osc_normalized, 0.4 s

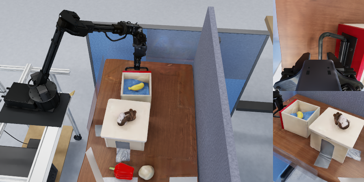R 313 224 54, 5 -25 -97, 16 -95 26, 34. Camera 430 -474 834, -10 58 -81, 99 16 -1

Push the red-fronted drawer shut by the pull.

[-0.001, -0.012, -0.046, 0.001, 0.010, 0.012, 1.00]
